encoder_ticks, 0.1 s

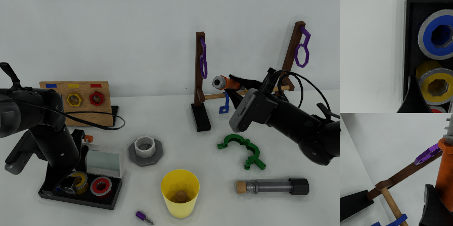R joints 14 122 -59 -28 -59 -41, 500 -94 165, 81 58 -1, 35 -47 81, 22. L joints -7 109 -68 -1 53 -86, 342 254 50, 1 0 -100, 98 -20 1, 45. Camera 10 33 579, 70 2 -71, -1 -100 -4
2208,3439,1378,1734,1376,1577,22,1963,3287,1280,2041,2649,1069,45

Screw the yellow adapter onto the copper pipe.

2208,3439,1378,1734,1376,1577,0,1960,3231,1280,2037,2677,1067,0
